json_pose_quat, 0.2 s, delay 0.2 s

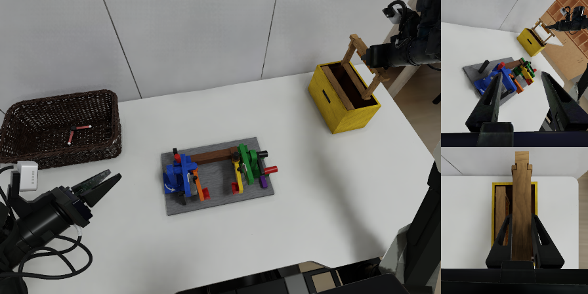R 489 -441 200, 70 3 -71, 2 -100 -3, 22. L 282 196 225, 58 -80 -16, -57 -55 61, 50. Camera 43 44 671, 49 -11 -86, -22 -98 0
{"right": {"position": [0.489, -0.441, 0.200], "rotation": [0.018, -0.926, -0.002, -0.378], "gripper": 0.022}, "left": {"position": [0.282, 0.196, 0.225], "rotation": [0.464, 0.756, -0.104, 0.450], "gripper": 0.050}}

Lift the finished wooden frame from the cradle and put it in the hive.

{"right": {"position": [0.490, -0.439, 0.167], "rotation": [0.016, -0.924, -0.003, -0.381], "gripper": 0.010}, "left": {"position": [0.283, 0.196, 0.225]}}
